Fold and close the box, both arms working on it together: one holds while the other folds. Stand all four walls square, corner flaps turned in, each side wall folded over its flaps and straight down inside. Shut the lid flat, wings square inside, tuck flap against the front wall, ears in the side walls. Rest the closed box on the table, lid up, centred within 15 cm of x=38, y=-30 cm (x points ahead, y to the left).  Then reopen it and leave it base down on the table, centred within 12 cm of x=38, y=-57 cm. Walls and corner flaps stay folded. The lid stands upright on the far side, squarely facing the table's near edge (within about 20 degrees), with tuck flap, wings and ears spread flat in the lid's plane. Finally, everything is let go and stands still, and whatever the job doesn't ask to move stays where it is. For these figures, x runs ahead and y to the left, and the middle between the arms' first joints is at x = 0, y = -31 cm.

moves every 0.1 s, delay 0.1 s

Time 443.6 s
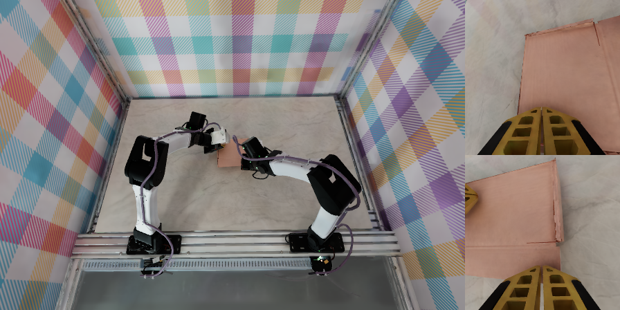C559 R513728376474583549596526506000 L489728400567570524508525404000

R494492501505502507500
R495491501505503506500
R495492502505503506500
R496493502506503505500
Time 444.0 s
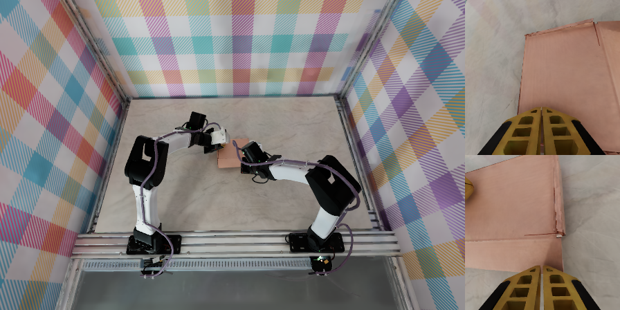C559 R513731375473582551596527507000 L489728400567570524508525404000

R497492502504502505500
R497491503503502505500
R496488504502502505500
R496489503502502505500
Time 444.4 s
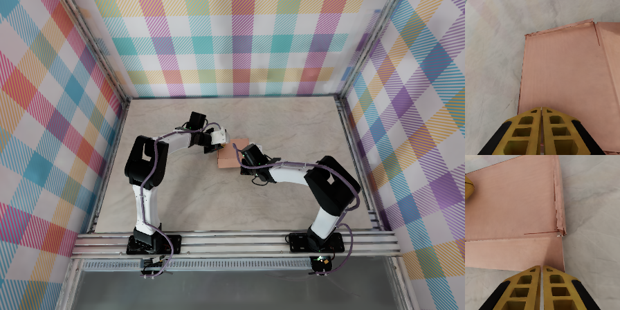C559 R512731375473580553596528507000 L489728400567570524508525404000

R497490502501501504500
R497490502501501504500
R497491502501501504500
R498491501501501503500
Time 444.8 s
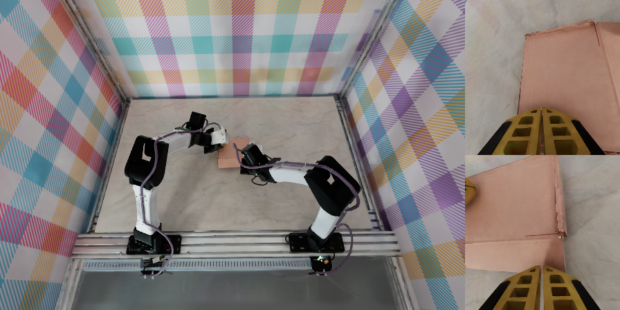C559 R512731375473580554596529506000 L489728400567570524508525404000

R498492501501500503500
R498493501
R499497500
hold
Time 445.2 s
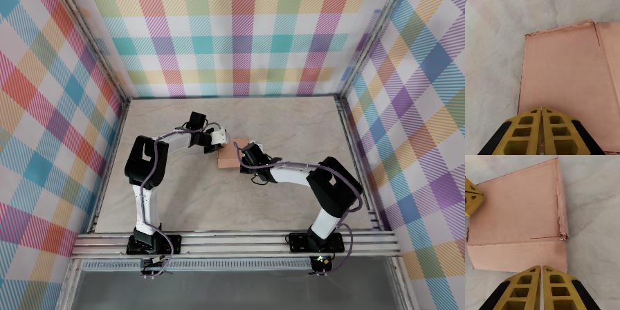C559 R512729376471578555595531506000 L489728400567570524508525404000

hold
hold
R499502499
R499503500500500500500
R499504500
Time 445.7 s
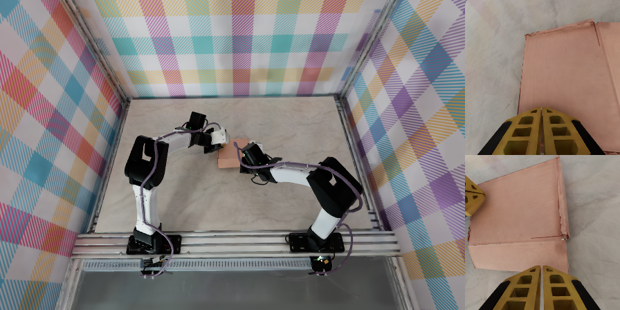C559 R512729376471578555595531506000 L489728400567570524508525404000

R500506500501500500500
R501507500
R502509499501501499500
R501509501
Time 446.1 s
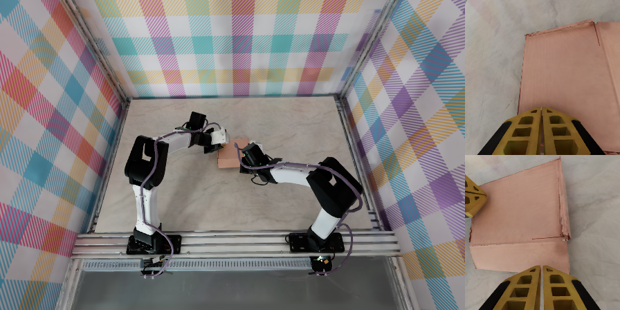C559 R511729376470577556594532507000 L489728400567570524508525404000

R501509501501501499500
R501510501
R502513501501501498500
R502514501501502497500
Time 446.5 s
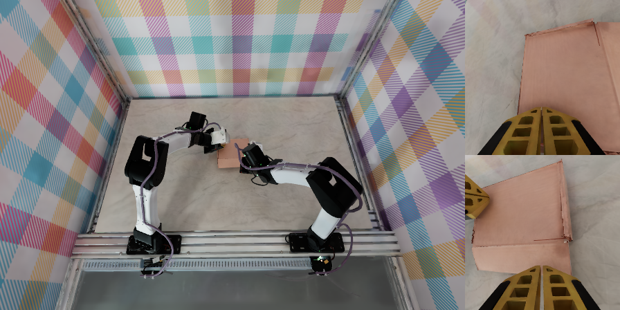C559 R511729376469576557594533507000 L489728400567570524508525404000

R502515501501502497500
R503515501500502496500
R504516500500502496500
R505516499499502495500
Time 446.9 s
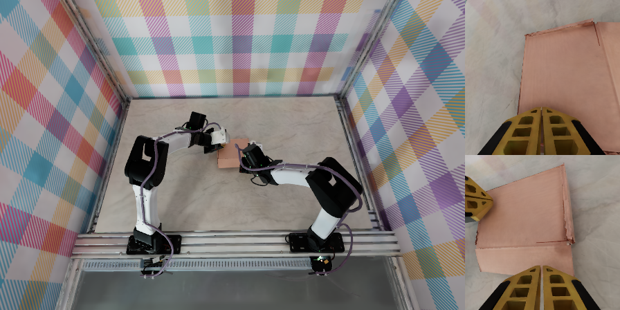C559 R510728377467574559593535508000 L489728400567570524508525404000

R505517499499502495500
R505516499499502495500
R504514499499501496500
R503508499499501497500
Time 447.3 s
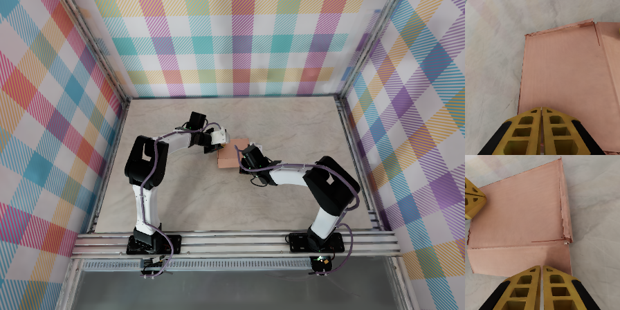C559 R511732376470576558594532507000 L489728400567570524508525404000

R502502500
hold
hold
hold
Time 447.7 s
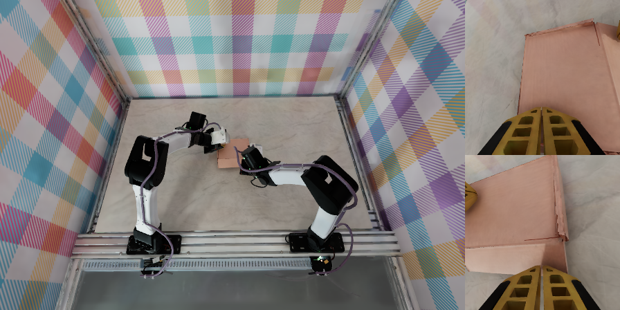C559 R512732377472576559595531506000 L489728400567570524508525404000

hold
R499501501501500500500
R499503503
R499504504502500500500
R499504505503501500500
R499503506504501501500
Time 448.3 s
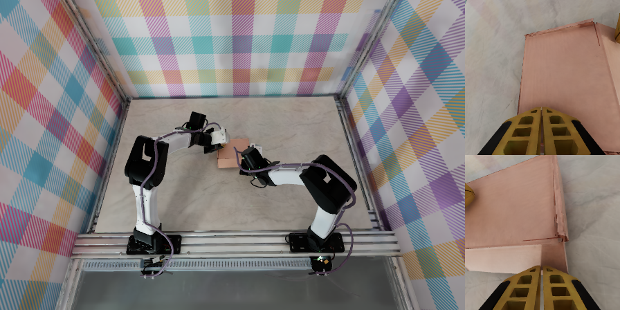C559 R512733377472576559595531506000 L489728400567570524508525404000

R500502506504501501500
R500503505503501501500
R500503505503501500500
R500502505503500500500
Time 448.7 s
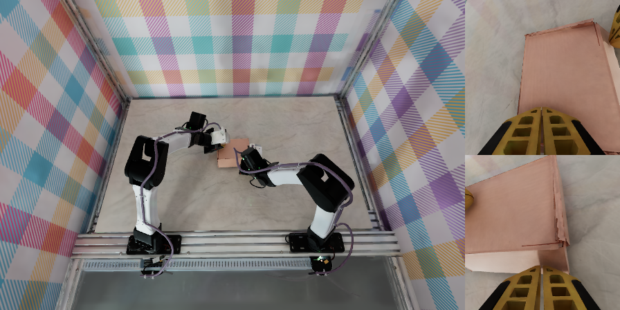C559 R511734379472574562595531505000 L489728400567570524508525404000

R500502505504500500500
R500501505504500500500
R501502505504500500500
R501502505503500500500
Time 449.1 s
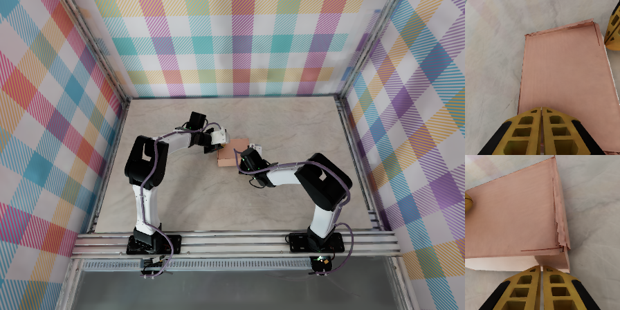C559 R511735380472572564595532505000 L489728400567570524508525404000

R501501505
R501501505503500499500
R501501505503500499500
R501500505
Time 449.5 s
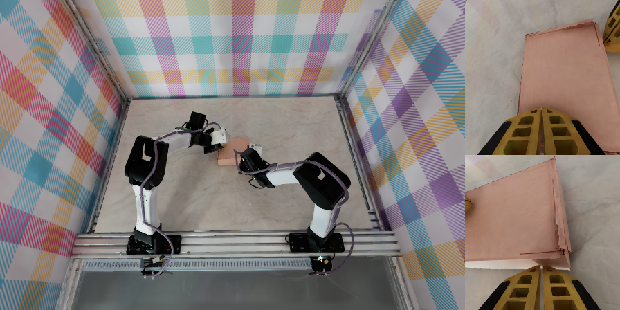C559 R511735381473571565595532505000 L489728400567570524508525404000

R501500503
R501500503
R501500502
R501500502
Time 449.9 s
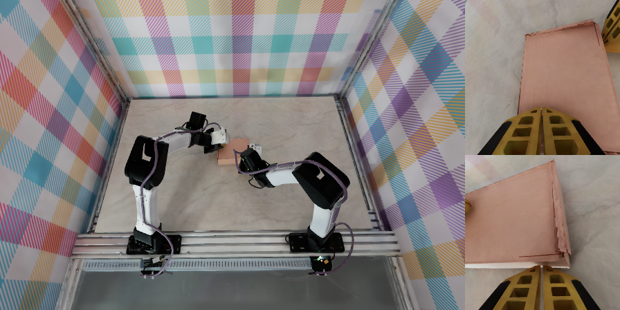C559 R511735381473571565595532505000 L489728400567570524508525404000

R502500502
R502501501
R502501500
hold
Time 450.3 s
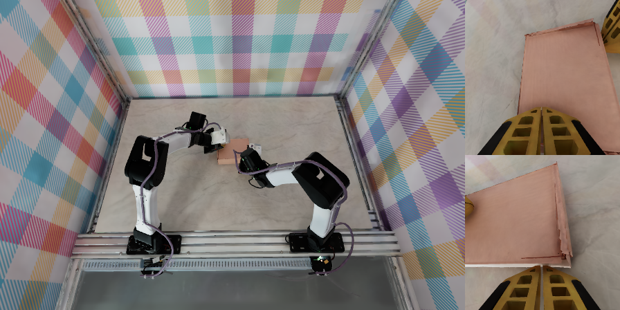C559 R511735381473570566595531507000 L489728400567570524508525404000

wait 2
R500500501
hold
R500500502
R499500502
R499500503
R499499504
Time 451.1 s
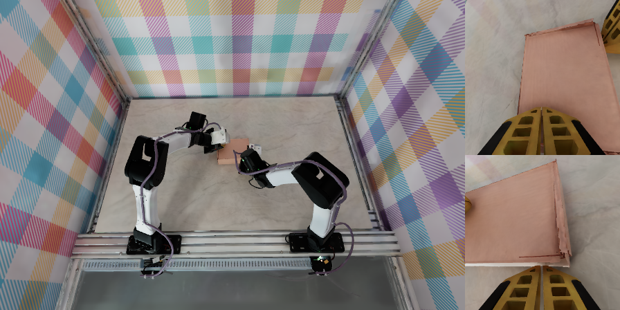C559 R511736381473570566595530507000 L489728400567570524508525404000

R499498504
R499497504
R498496504
R498496504
R498496504
R498496504
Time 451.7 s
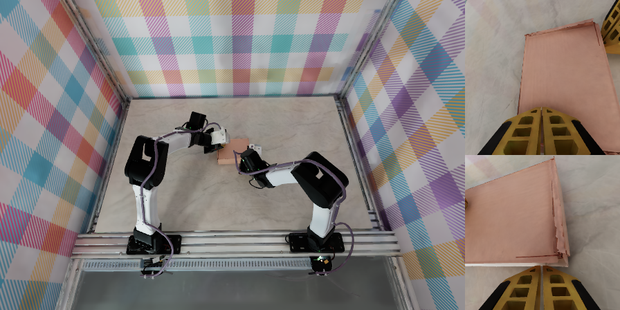C559 R511736381473571566595530506000 L489728400567570524508525404000

R497496503
R497497502
R497498501
R498499500
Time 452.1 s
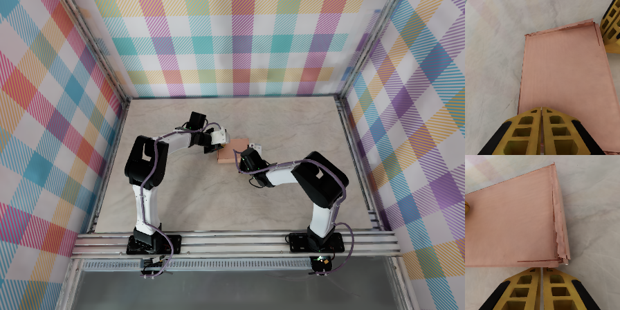C559 R511735382473570566595530506000 L489728400567570524508525404000

hold
hold
hold
hold
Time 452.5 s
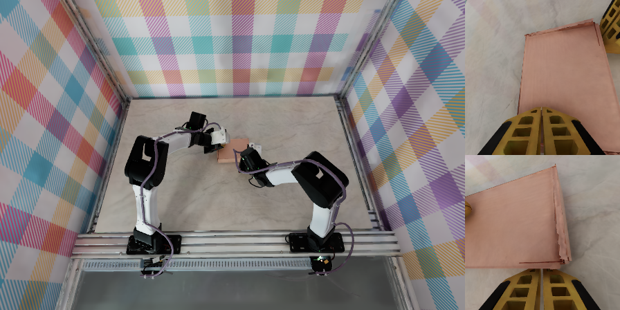C559 R511735382473570566595531506000 L489728400567570524508525404000

R499500493 L500495500
R500500487 L499488500
R503499485503501497514 L499486499
R506498483506502494507 L498483499
R510495483509503491507 L497480499
R512490487512505490500 L496476499
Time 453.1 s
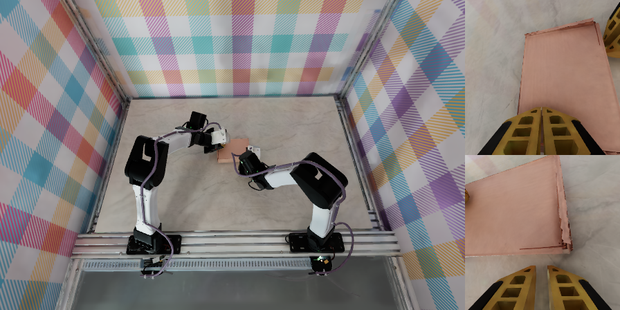C559 R511737378476571566596526508007 L489728400566571524508525403000

R515486494515505489510 L491475497504501498500
R517486498516505488507 L486475494505501497500
R519486501516505488511 L481473492507502497500
R518486502515504488508 L479473491508502496500
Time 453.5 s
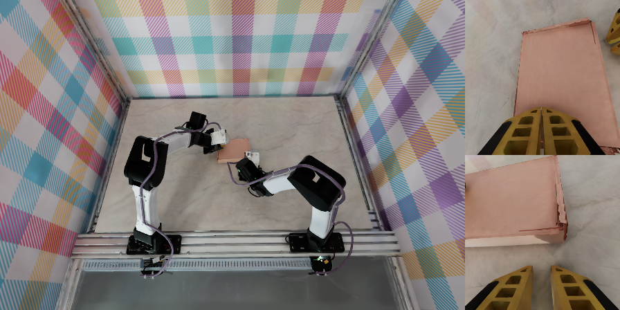C559 R512737376483566573598515509018 L488728398566572523508523403000

R515489500512504491500 L482473496508502496500
R513492500511503492500 L486473498509502494500
R512495500509503493500 L489473499510503494500
R512498500508502494500 L489472499511503493500
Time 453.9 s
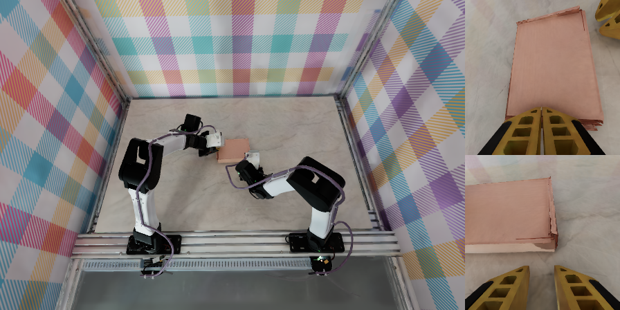C559 R515734378489558580599507509024 L482728395565572524509525404000

R511501499507502494500 L489472499511503493500
R512504498506502493500 L490473500511504492500
R511505498506502493500 L490472500511504492500
R510503497505502494500 L493473501510504493500
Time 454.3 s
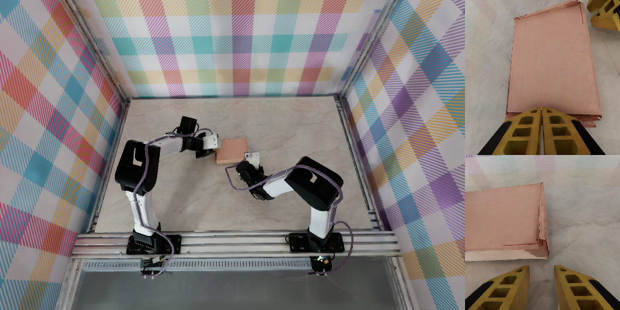C559 R515733379491555583600503509024 L480728394566571526508527404000

R509503496504502495500 L495472501509503493500
R509502495503502496500 L498472501509503494500
R509503494502502497500 L499472501509503494500
R509504494501502497500 L499472502508503494500
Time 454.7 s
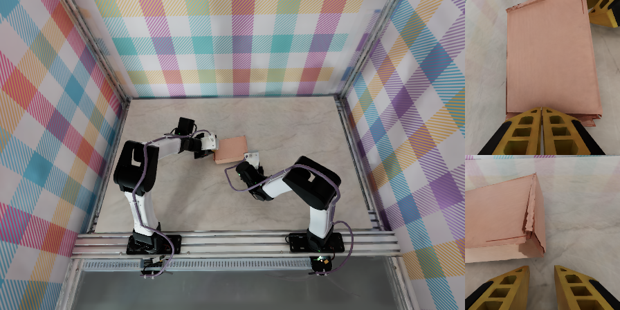C559 R516733380492552585600500509024 L479728394567570527508529405000

R507504495501502498500 L499472502508503494500
R504501498 L499473503508503494500
R502501499 L501478503506502495500
L503487503504502497500
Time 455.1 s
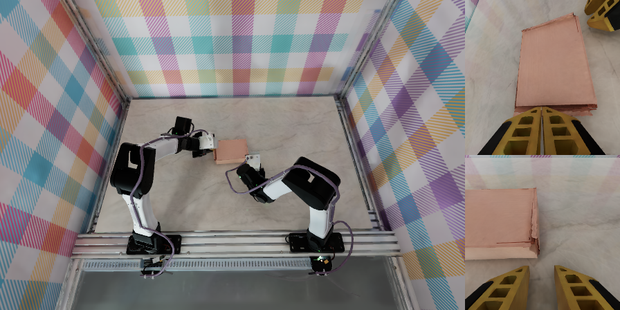C559 R518734379495551586600498507024 L478722394570565529508534406000

L503495501
L501500501
hold
hold
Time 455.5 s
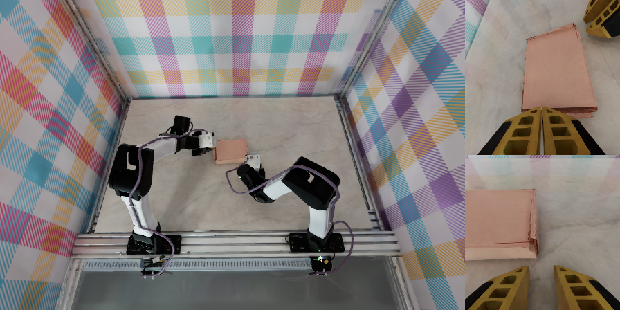C559 R518734379495551586600498507024 L478721394571564529507535407000

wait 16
R500500500499495500500 L496500497499500499500
R500500501499491500500 L491500492498500498500
R498499502500487500505 L487499488497499497500
R495495505501484501505 L484499482496500496500
R492491508502480502507 L481503473495501494500
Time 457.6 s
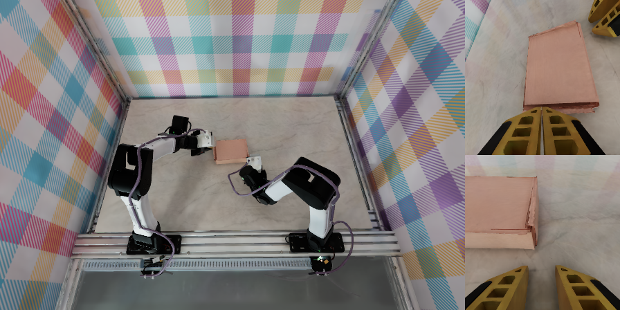C559 R519737377489554583599497515028 L475722394571564530510533406000

R489489510503475503505 L479504468495503493500
R488489509503471502507 L483510469494504491500
R486490507503469502505 L490514473494505491500
R485490503503474501500 L498510479496505492500
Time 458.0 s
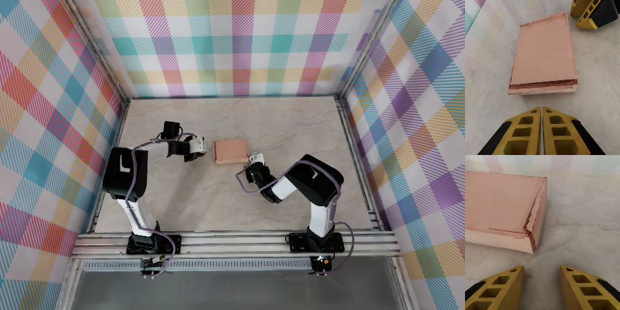C559 R519738380475554580595499531036 L469724388573562527511528405000

R484490503503475501500 L504513483497504493500
R484491503503477502500 L505517486496503494500
R487491504503480502500 L504519486495503495500
R487491505503486502500 L507519487494502496500
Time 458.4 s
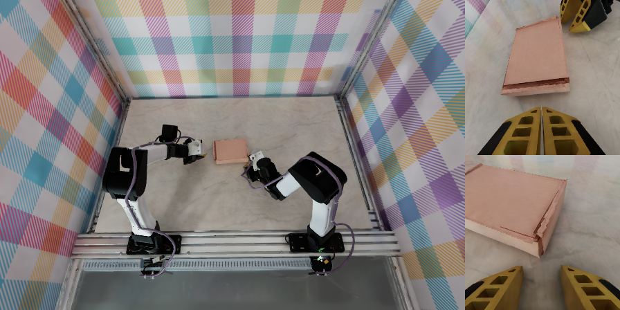C559 R518738380460555574588499548037 L469726387577558526510529405000

R485491504503490502500 L508516487495502497500
R486491505503492502500 L509514487495502497500
R487491507503494502500 L510514487494501497500
R487491508503495502500 L512514486493501497500
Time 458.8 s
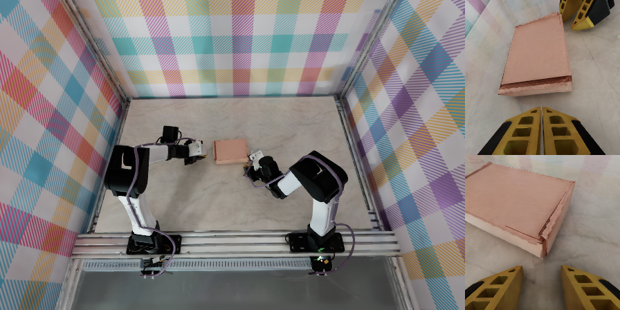C559 R517738380455555571584499554037 L470728388578557526510530405000

R488490507503496502500 L511514485493501498500
R489491507503496502500 L510513485493501498500
R488491506503496502500 L509513485493501498500
R488491506503496502500 L508514485493501499500
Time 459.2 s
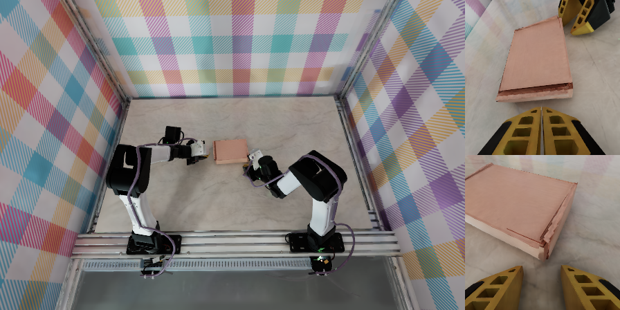C559 R516738381455554571584499554037 L472728388578556526510530405000

R489491506502496502500 L506514485493501499500
R489491505502496502500 L504514485493501499500
R490491505502496502500 L503514486493500499500
R491492504502497501500 L503514485493500499500
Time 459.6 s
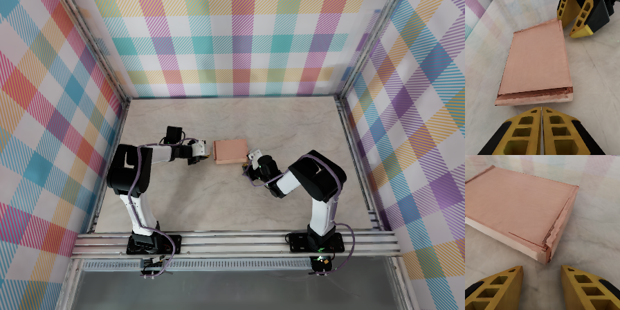C559 R515737382454553571584500555037 L473728388579556526510530405000

R495496502 L502514485493500500500
R497498500 L502512487494501500500
L502506493496501500500
L501502496
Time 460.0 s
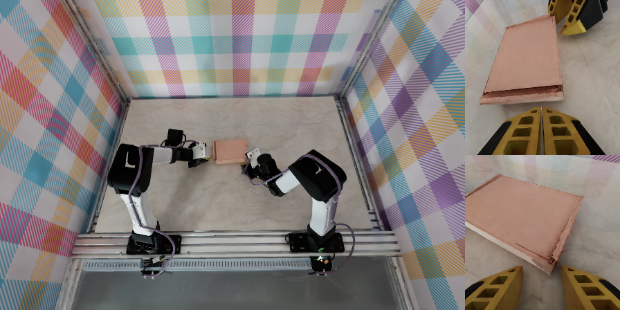C559 R513735382452552571583500556037 L474731385579557523510526404000

L501501496
L500500497
L500500497
L500500497
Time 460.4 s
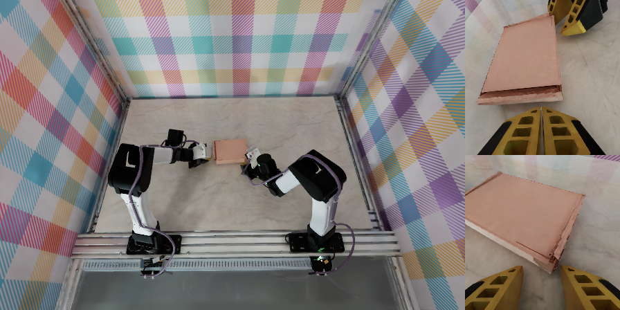C559 R513736382452553570582500557037 L474731385579557523510524404000

hold
R501498501
hold
hold
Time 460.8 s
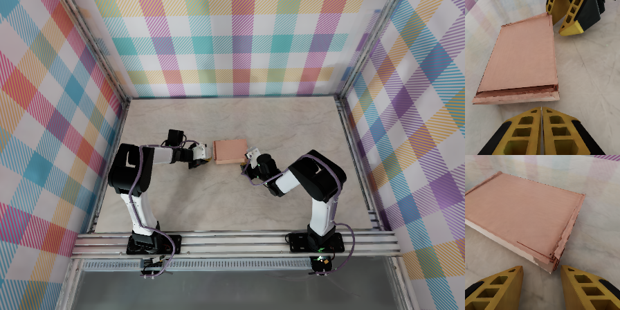C559 R513736382452553570582500557037 L474731384579558522510523403000

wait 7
L503499501
L506499502
L507499502
L507499503
L505499505
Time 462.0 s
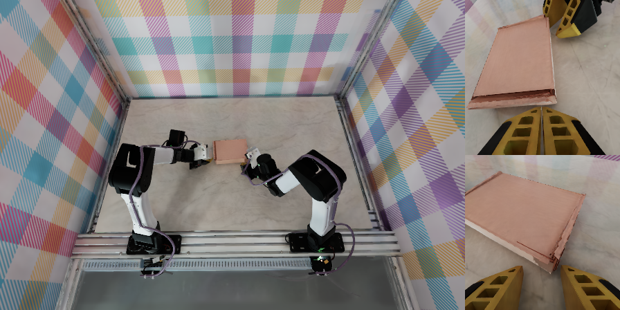C559 R513736382452553570582500557037 L476731383579558520508523403000

L504499506
L504499507
L504499507502498500500
L503499508502498500500
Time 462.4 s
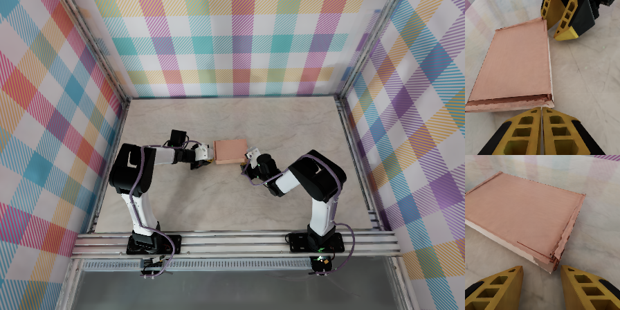C559 R513736382452553570582500557037 L477731382580557519508522403000

L502499508502498500500
L501500508502498500500
L501500508503498500500
L501500508503498500500
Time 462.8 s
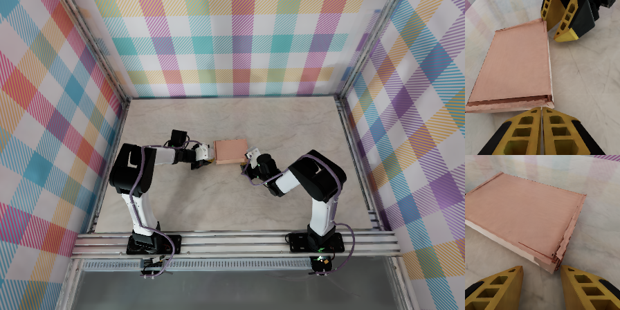C559 R513736382452553570582500557037 L477731383580557519508522403000

L501501507
L500502505
L499502503
L499501502
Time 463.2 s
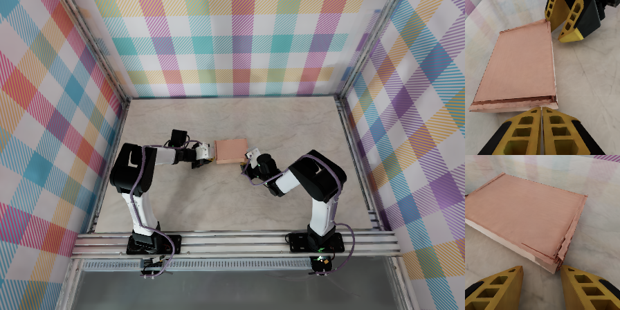C559 R513736382452552570582500557037 L478731384580556521509523403000

hold
hold
hold
hold
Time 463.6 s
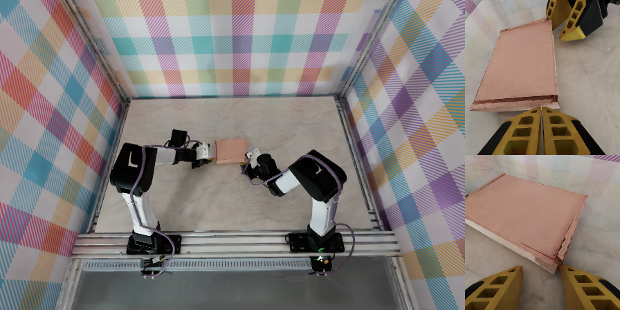C559 R513735382452552570582500557037 L478731384579557522510524403000

L501500500
L502500500
L502500500
L503500500
L503499500
L502499500
L502499500
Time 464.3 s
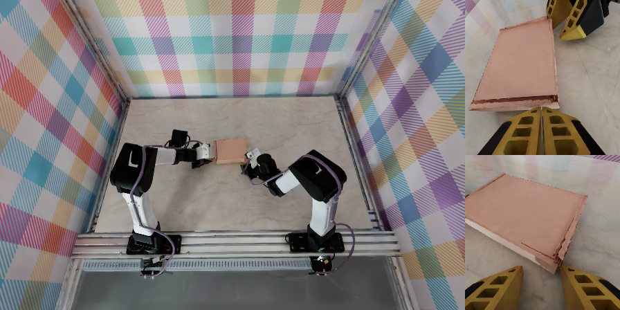C559 R513735382452552570582500557037 L478731384579557522510524403000

L502499500
L502499500
L502498500
L502499500
L502499500
L502498500
L501498500
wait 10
R502500499 L497498500
R504500499 L494497500
R506500498500501500500 L491497499
R508500497 L488496499
R507500496500503500500 L485494499
R507500496500505500500 L481492500
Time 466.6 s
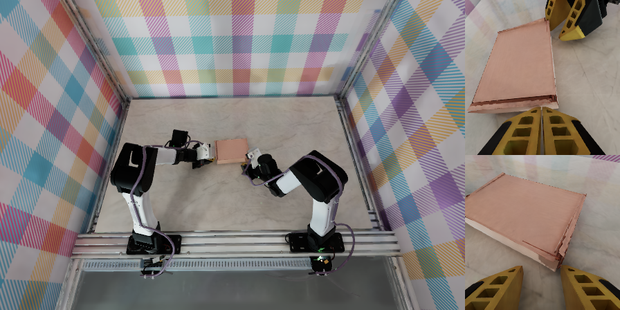C559 R514735381452552570582500557037 L478731384580556521509523403000

R506499497500506500500 L481490500
R507499498500507500500 L482489500
R506500497500507501500 L484487499
R506502496500507501500 L484486500
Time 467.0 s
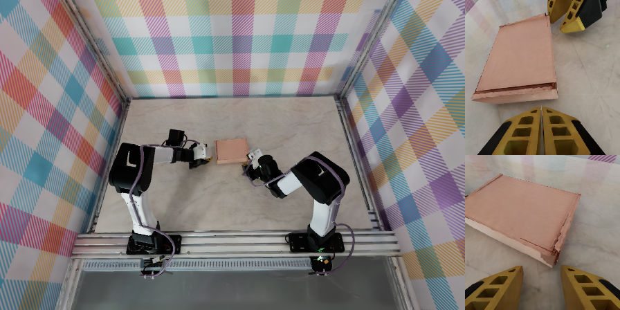C559 R515734381454552572584499554037 L474731384580557520509522403000

R507503497499507500500 L484485500
R506500499500506501500 L486486500
R505499500501505501500 L488488499
R505500500500505501500 L491490499
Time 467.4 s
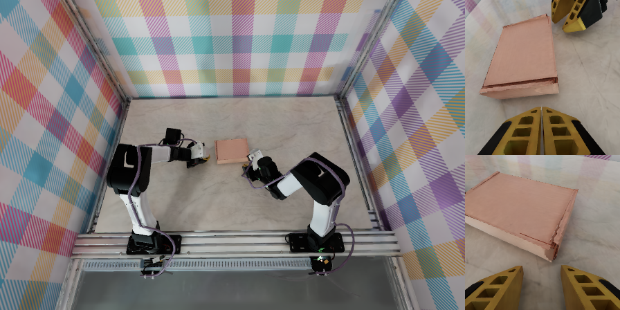C559 R516735380457553573586499551037 L472730384580557520509522403000

R504500499500504501500 L491491499
R503499500500503501500 L491490500
R503500500500503501500 L491490500
R502500500 L493492500
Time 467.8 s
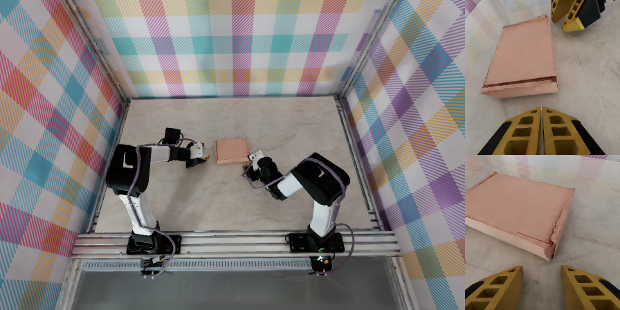C559 R517735380458553574587499550037 L471729384580557521509523403000

L497496500
hold
L499502499
hold
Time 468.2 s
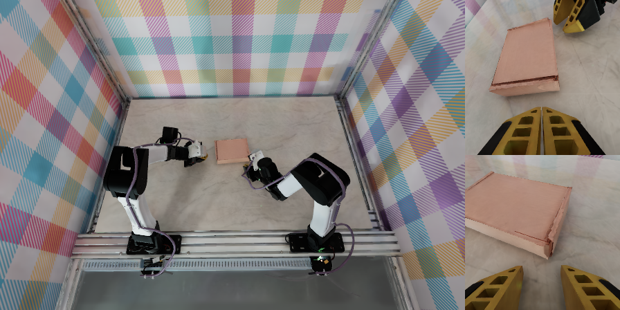C559 R517735380459553575588500548037 L470727384580557521509524403000

hold
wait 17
R498501502500497499500 L506504500
R496501504500495500500 L511507500
R495502506500493500500 L514509500
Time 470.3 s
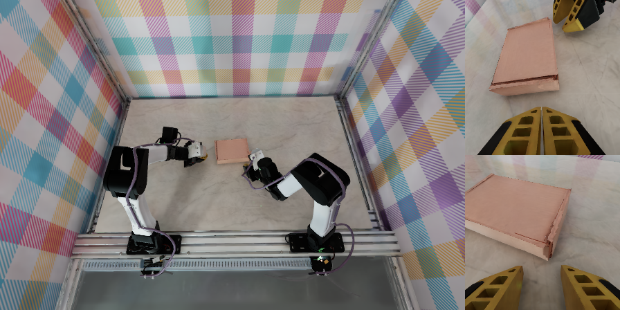C559 R517735380459552575587499549037 L470727385580556522510525404000

R493502506500492500500 L515512499
R493502507500492500500 L514516496
R492502507500493500500 L510517496497499502500
R490501507500494500500 L509516496497499502500
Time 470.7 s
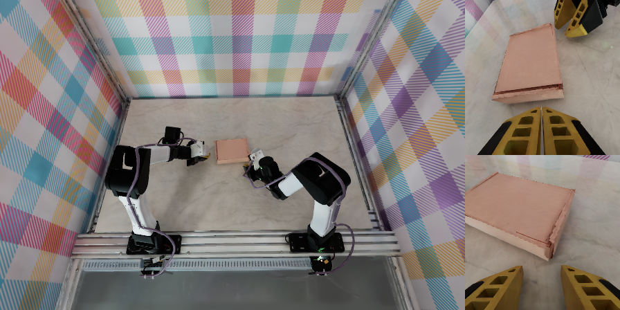C559 R517735380456552573585499553037 L473726385581554523509526404000

R489501507500495501500 L509516495496498503500
R489502507500496500500 L510516495496498503500
R489504507499496500500 L510516495496498503500
R491503506500496500500 L507517496497498503500
